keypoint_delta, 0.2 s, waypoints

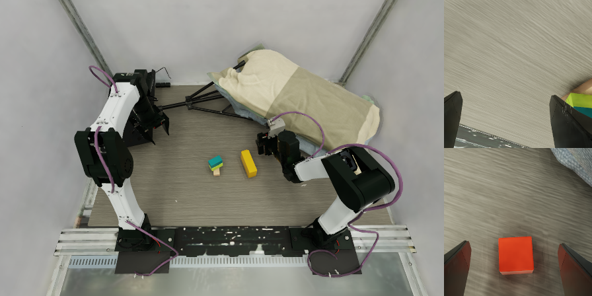R 151 801 494, -34 36 87, 93 1 36, 63. L -257 709 457, 0 100 -1, 77 0 64, 62. Camera 854, -3 87 49, 100 3 0

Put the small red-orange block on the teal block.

R499499503499496499490494500 L500500500503499503497500497
